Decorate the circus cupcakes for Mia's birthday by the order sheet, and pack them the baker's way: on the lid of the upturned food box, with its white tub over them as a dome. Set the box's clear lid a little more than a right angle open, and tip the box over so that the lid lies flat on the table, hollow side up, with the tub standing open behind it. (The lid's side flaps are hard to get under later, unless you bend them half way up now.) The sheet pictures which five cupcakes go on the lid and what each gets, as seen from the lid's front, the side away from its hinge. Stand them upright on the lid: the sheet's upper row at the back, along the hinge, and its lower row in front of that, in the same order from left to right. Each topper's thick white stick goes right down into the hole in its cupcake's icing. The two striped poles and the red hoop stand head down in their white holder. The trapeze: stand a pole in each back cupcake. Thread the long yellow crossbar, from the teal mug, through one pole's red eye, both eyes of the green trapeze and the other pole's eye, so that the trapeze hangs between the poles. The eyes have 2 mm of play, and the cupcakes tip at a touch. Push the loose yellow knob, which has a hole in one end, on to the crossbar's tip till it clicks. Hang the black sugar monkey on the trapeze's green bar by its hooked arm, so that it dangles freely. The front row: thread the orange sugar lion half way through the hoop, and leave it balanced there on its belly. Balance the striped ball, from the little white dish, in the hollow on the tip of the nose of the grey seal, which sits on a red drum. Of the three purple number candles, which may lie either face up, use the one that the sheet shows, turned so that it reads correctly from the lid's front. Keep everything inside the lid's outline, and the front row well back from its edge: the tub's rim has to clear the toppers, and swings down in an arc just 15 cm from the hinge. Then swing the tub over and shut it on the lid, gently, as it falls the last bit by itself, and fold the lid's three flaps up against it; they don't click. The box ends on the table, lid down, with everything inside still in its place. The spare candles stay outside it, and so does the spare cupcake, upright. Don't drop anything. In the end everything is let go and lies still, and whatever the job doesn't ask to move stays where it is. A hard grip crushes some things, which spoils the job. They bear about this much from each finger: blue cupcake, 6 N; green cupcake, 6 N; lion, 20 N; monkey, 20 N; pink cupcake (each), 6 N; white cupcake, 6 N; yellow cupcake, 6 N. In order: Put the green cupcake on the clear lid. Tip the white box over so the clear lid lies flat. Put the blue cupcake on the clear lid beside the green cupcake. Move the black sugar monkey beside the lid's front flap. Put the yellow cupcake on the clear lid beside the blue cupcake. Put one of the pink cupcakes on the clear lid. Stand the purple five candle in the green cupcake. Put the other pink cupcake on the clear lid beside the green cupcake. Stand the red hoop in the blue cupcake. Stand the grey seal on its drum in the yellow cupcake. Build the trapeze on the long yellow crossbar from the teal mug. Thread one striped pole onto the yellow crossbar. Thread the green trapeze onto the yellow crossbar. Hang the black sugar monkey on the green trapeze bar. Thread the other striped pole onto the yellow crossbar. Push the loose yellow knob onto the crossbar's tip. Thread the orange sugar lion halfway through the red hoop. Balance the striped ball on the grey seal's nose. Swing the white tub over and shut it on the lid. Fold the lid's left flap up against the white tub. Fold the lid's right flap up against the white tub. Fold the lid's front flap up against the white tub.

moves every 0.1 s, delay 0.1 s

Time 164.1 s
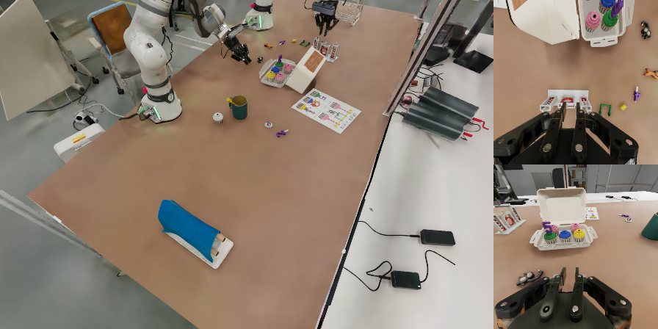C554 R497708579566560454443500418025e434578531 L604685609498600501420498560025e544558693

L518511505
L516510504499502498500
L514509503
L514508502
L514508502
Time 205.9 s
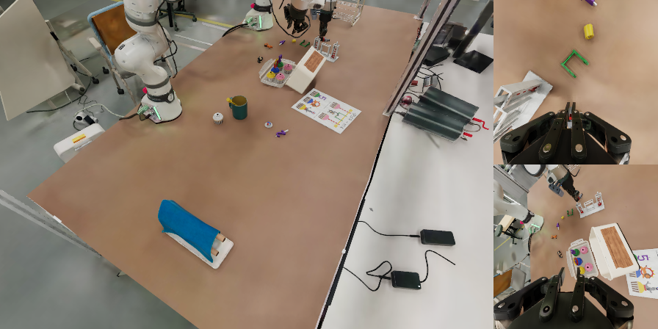C554 R548644542495584553564544437031e437566479 L612708644501600501503499600007e550559698

R508481505521504507500 L485437488
R505487508517501506500 L487453490
R503490507512499504500 L486457488498502501493
R502490505509498502500 L484457486497504500493
R501490504507497501500 L482453482496506499493
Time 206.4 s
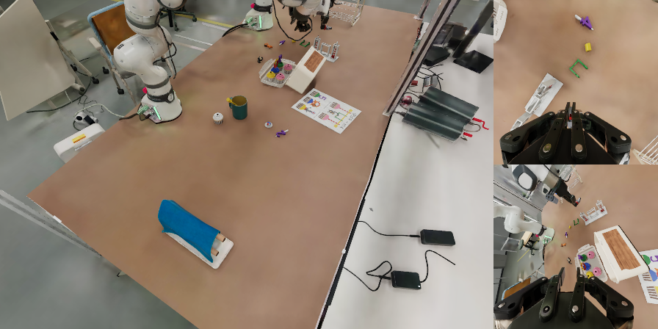C554 R551641542494574567556558441031e438568475 L609690641502600500503500600007e536553705

R500489503506497501500 L484460485496506500493
R500490501505497500500 L482458483495508498493
R501492500505498500500 L481458482495511497493
R501495499503499500500 L478456480494513496493
L479464484495512497493
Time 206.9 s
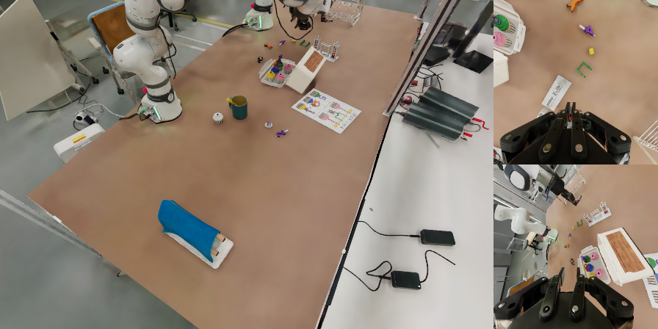C554 R551638543492571570557561444031e439569473 L606676634507600496510504599007e527552711

L476464484495512496493
R500501502 L475465483494513495493
L472462479494515494493
L475469483495512495493
L474470481495513494493
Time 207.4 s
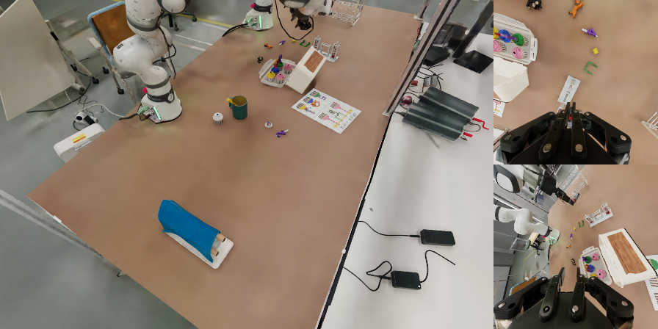C554 R551638543492570571557562446031e440570472 L600663626514598489524508597007e518551717

L473471479495514493493
L471469474494515492493
L477475479495513494493e487503519
L476476477495513493493e489503519
L476477475495514491493
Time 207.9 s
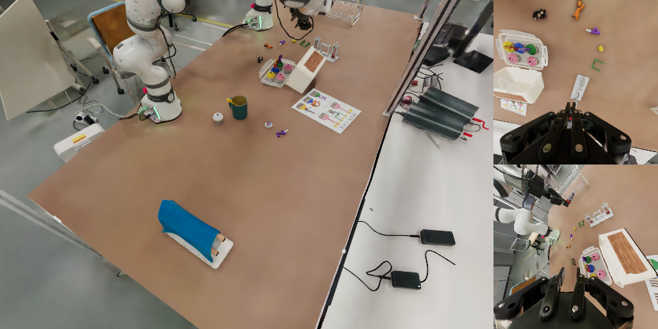C554 R551638543492570571557562446031e440570472 L591653618520596482538510592007e511552722

L476476471494516489493
R500501498 L474477468495516487493
R500501498 L472478466495517486493
R500501498 L472480467496516486493
R500501498 L472483465496516486493e496501503
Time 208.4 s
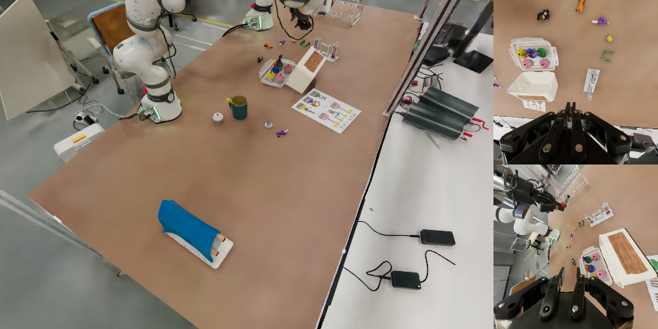C554 R551638543491570571557562446031e440570472 L582645606527592472554510584007e509553726

L472485464496515485493e497500499
L473488465496514486493
L472492463497513486493
L472495461497514486493
L476497462497512487493
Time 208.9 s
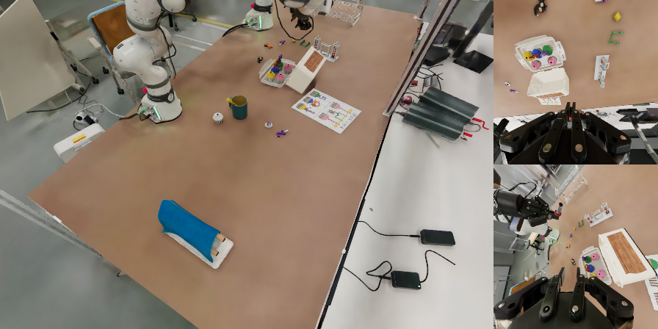C554 R551638543492570571557561445031e440570472 L571640594537585462570501572007e507553726

L478499460497512486493
L480500457498512484493
L484500461498511486493
L483502457498512486493
L482504455498512484493
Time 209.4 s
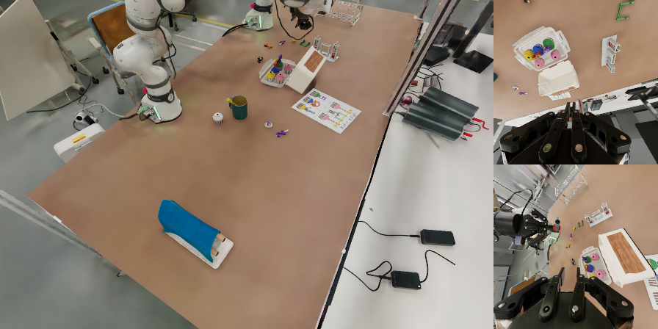C554 R551638543492571570557561445031e440570473 L561640582547575454579488560007e505553719

L486504461499510487493
L485507459499511486493e507501464
L487507458499511485493
L490506463499509488493
L492508465499506493493
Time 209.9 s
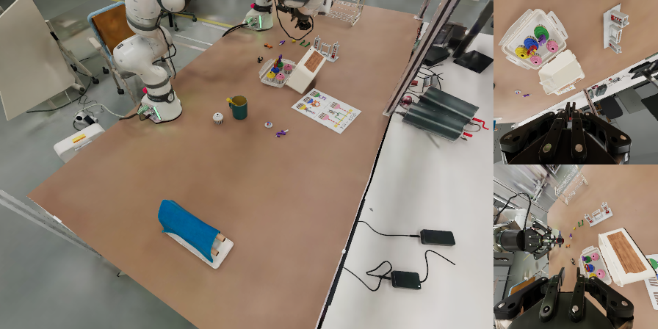C554 R551638543492571570557561445031e440570473 L555644571555564446582471549007e504554709

L496507469499503496493
L499507472
L498506474499501500493
L498505477
L499503479499501501493
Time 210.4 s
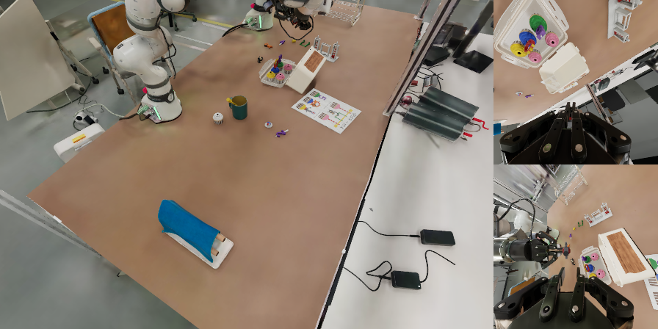C554 R551638543492571570557561445031e440570473 L553648563556560443582465545007e511554701

L499503481
L499502482
L499502483500500501493
L499501484
L499499487
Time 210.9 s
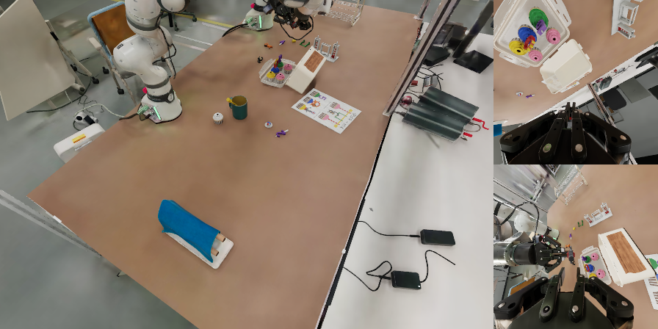C554 R551638543492571570557561445031e440570473 L553651559556560443582465544007e522553698

L499498490
L499496492
L499495493
L499494494
L499493494
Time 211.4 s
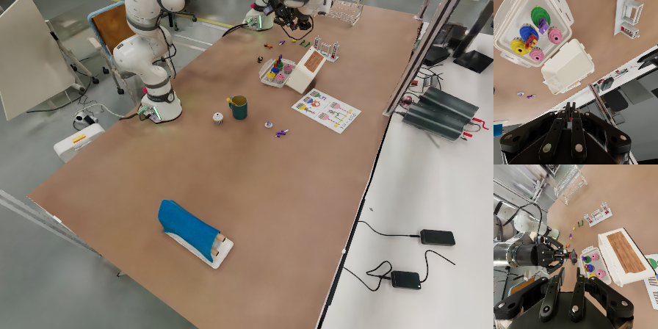C554 R551638543492571570557561445031e440570473 L553652558555561443583466544007e528554696

L500494495
L501497497
L502499499
L502501500
hold
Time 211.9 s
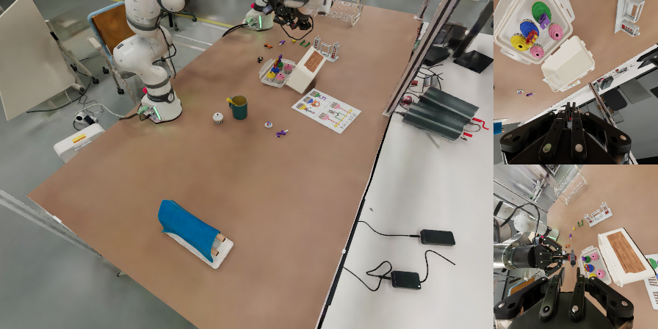C554 R551638543492571570557561445031e440570473 L552650556556560443583466545007e529554696

hold
hold
hold
hold
hold
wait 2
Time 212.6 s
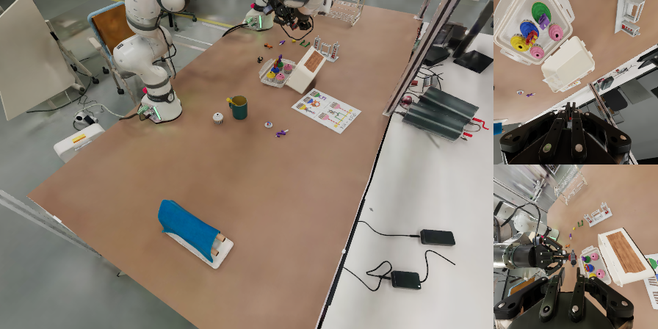C554 R551638543492571570557561445031e440570473 L553650556555560443583466545007e529554696

R501504502504499502500
R501508504507498504500
R502512507510497505500
R502514510513497506500
R502512513512496505500
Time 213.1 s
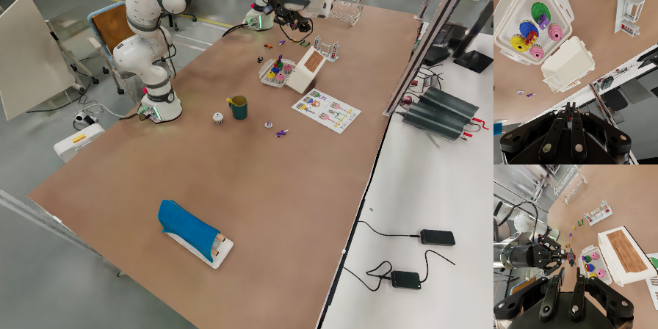C554 R550641543490570571555563446031e441571472 L553650556556560443583466544007e529554696

R502508516511496504500
R502502517510496502500
R503497516508497500500
R504495515507497499500
R504496515507498499500
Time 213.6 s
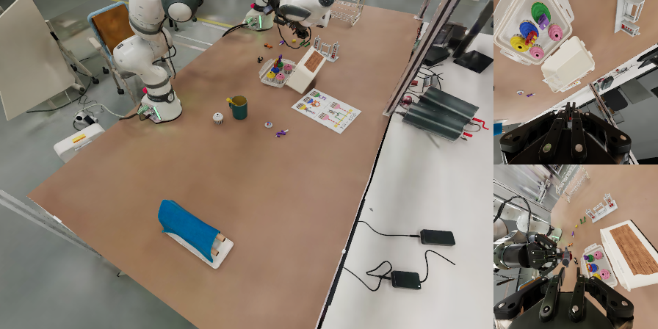C554 R549646545486566574553568449031e444574469 L553650556556560443583466544007e529554696

R504498516507498499500
R505500516507498499500
R505501515506498499500
R505500513506499499500
R506499511506499499500
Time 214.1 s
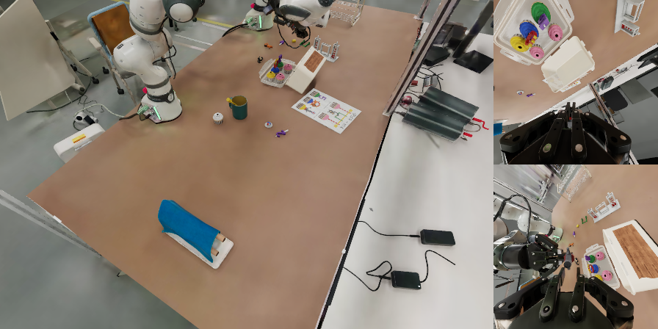C554 R549647547485565575553569450031e445575470 L553650556556560443583466544007e529554696

R506498509506499499500
R505497509506499499500
R505497509506499499500
R505498507505499499500
R505498505504499499500
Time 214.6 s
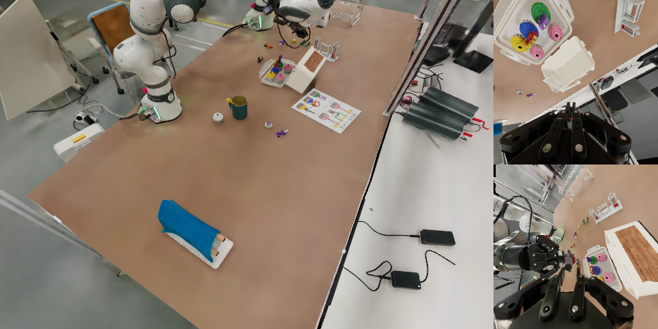C554 R549647549485563576553570452031e446575470 L553650556556560443583466544007e529554696

R504498503
R503498501
R502498500
hold
hold
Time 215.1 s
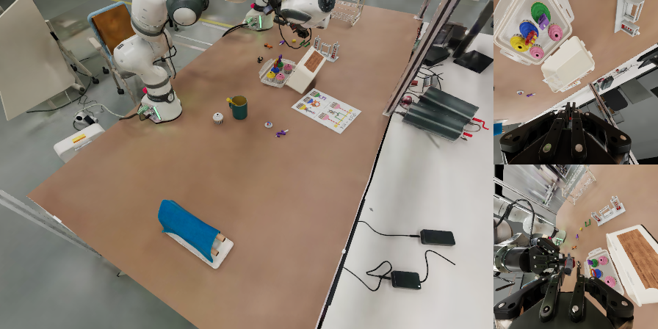C554 R551646550486561578554571455031e447577469 L553650556556560443583466544007e529554696

R498500499
R497500499
R497501499
R497501499
R497501499
R497501499
R497501499
R497501499499500500469
R497501499499500500469
R497501499499500500472
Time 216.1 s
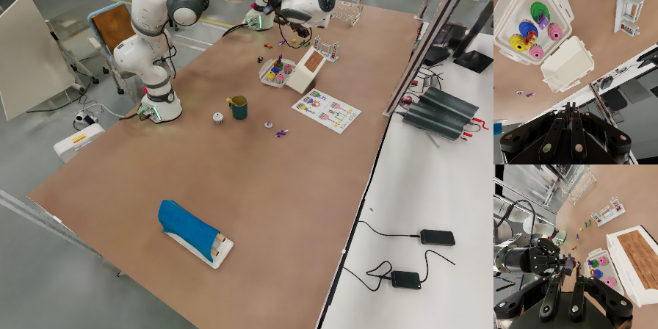C554 R551646550486560578554571455023e447577469 L553650556556560443583466544007e529554696

R498501498499500500482
R498502497499500500487
R498502497499500500487
R498502497499500500487
R498502497
R498502497
R499502497
R499502497
R499501497 L500500500499500499518
R500501497 L500500500499500499518
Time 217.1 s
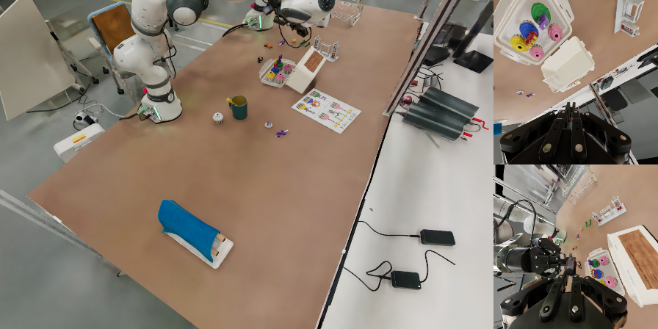C554 R550646551485560578554571455013e447577469 L553650556556560443583466544008e529554696

R500501497 L501500500499500499516
L501500500500500500507
R502497503
R501496505
R501497505
